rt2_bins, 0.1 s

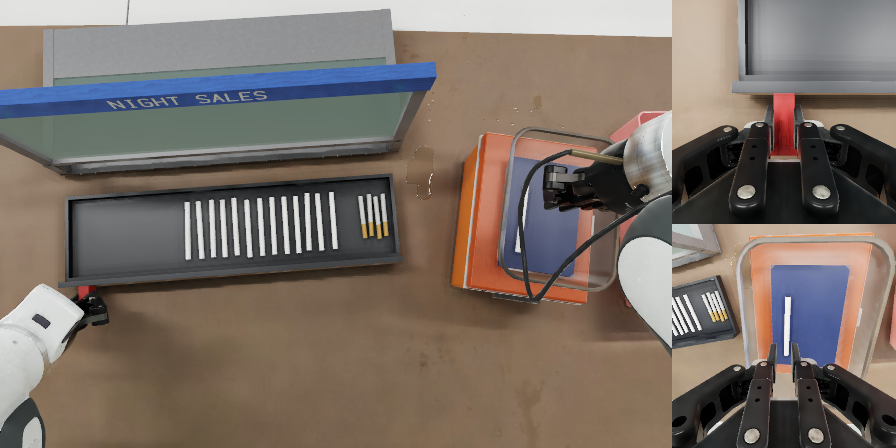R 569 -271 262, 0 12 -99, -15 -98 -12, 18. L 449 401 45, 34 3 -94, 8 -100 0, 18. Camera 446 18 877, 15 -2 -99, 0 -100 2

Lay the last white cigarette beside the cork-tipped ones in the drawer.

0 128 128 128 128 128 128 203 128 128 128 128 128 128 255
